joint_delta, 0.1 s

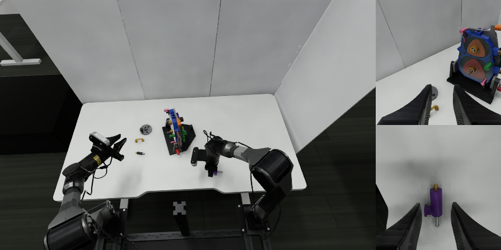R joints 41 97 -49 -4 47 -38, 216 -136 61, 2 1 -100, 98 -19 2, 33. L joints 27 57 -21 88 -54 -55, 278 245 237, 81 -49 -32, -55 -83 -13, 24. Camera -154 -43 970, 56 1 -83, -2 -100 -2

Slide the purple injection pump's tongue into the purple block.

R503528517487460514499 L500500500500500500501
